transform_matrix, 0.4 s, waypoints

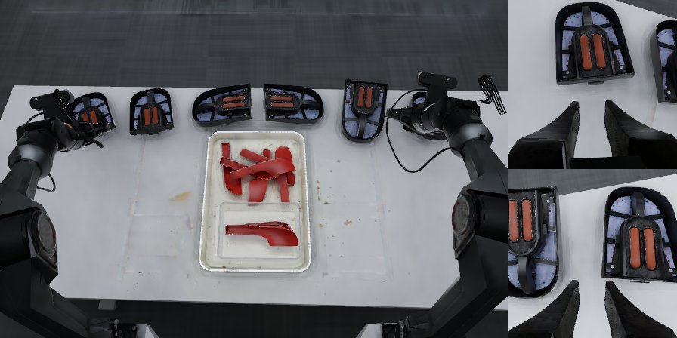R 482 -378 115, 50 -10 -86, -22 -98 -1, 25. L 446 419 120, 50 17 -85, 30 -95 -2, 25. Camera 1 -2 856, 43 1 -90, 0 -100 -2
right matrix: 0.841 -0.217 0.496 0.482 -0.192 -0.976 -0.101 -0.378 0.506 -0.010 -0.862 0.115; gripper: 0.025
left matrix: 0.811 0.302 0.501 0.446 0.247 -0.953 0.174 0.419 0.530 -0.018 -0.848 0.120; gripper: 0.025

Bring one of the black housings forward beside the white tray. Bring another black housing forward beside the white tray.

right matrix: 0.878 -0.274 0.392 0.570 -0.252 -0.962 -0.109 -0.413 0.407 -0.003 -0.913 0.084
left matrix: 0.834 0.387 0.394 0.532 0.348 -0.922 0.169 0.496 0.428 -0.004 -0.904 0.092
